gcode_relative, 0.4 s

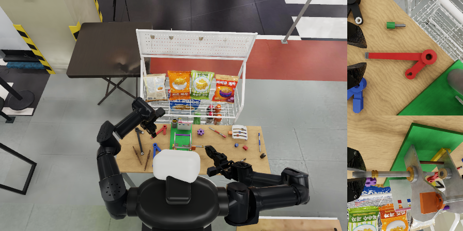R 387 -206 77, 78 46 -43, 49 -3 87, 11. L 490 160 49, 2 -1 -100, -73 -68 0, 30. Camera -112 20 1347, 50 -1 -86, 0 -100 1

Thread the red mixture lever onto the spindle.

T1 G91 G1 X0.0 Y0.0 Z0.0 A0.0 B0.0 C0.0 S0.0
T2 G91 G1 X0.9 Y0.2 Z-12.1 A-0.1 B-0.1 C0.1 S29.5
